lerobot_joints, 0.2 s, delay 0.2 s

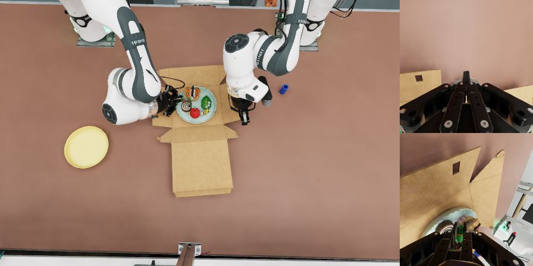R joints 61 43 -33 -105 73 103 98, 390 -69 56, -52 53 -67, -73 13 67, 16. L joints -82 31 45 -121 2 150 -141, 516 199 103, 32 23 -92, 94 6 34, 0. Camera 838 29 927, -32 -1 -95, -2 100 0
{"right_j1.pos": 60.9, "right_j2.pos": 43.2, "right_j3.pos": -32.7, "right_j4.pos": -104.9, "right_j5.pos": 72.9, "right_j6.pos": 103.3, "right_j7.pos": 97.9, "right_grip.pos": 18, "left_j1.pos": -81.9, "left_j2.pos": 30.5, "left_j3.pos": 45.2, "left_j4.pos": -121.5, "left_j5.pos": 2.2, "left_j6.pos": 149.7, "left_j7.pos": -140.7, "left_grip.pos": 1}

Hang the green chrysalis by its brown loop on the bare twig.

{"right_j1.pos": 61.4, "right_j2.pos": 43.8, "right_j3.pos": -32.3, "right_j4.pos": -104.0, "right_j5.pos": 73.3, "right_j6.pos": 104.1, "right_j7.pos": 98.4, "right_grip.pos": 3, "left_j1.pos": -69.9, "left_j2.pos": 20.4, "left_j3.pos": 33.8, "left_j4.pos": -130.8, "left_j5.pos": -2.7, "left_j6.pos": 159.0, "left_j7.pos": -115.6, "left_grip.pos": 18}
